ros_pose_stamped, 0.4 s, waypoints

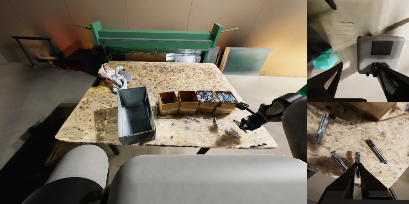R 380 -439 38, 16 6 -98, 36 -93 1, 11. L 167 234 -341, 14 0 -99, 0 -100 0, 89. Base. Camera 63 60 564, 70 -1 -71, -1 -100 0
right_pose: {position: {x: 0.3802, y: -0.4392, z: 0.0376}, orientation: {x: -0.979, y: -0.185, z: -0.087, w: 0.014}}
right_gripper: {position: 0.0114}
left_pose: {position: {x: 0.1669, y: 0.2337, z: -0.3412}, orientation: {x: 0.997, y: 0.001, z: 0.072, w: 0.002}}
left_gripper: {position: 0.0892}
base: {forward: 0.0000, left: 0.0000, turn_left: 0.000}

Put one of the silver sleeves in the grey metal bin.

right_pose: {position: {x: 0.3802, y: -0.4437, z: 0.0486}, orientation: {x: -0.979, y: -0.185, z: -0.087, w: 0.009}}
right_gripper: {position: 0.0000}
left_pose: {position: {x: 0.1670, y: 0.2337, z: -0.3413}, orientation: {x: 0.997, y: 0.000, z: 0.072, w: 0.002}}
left_gripper: {position: 0.0891}
base: {forward: 0.0000, left: 0.0000, turn_left: 0.001}
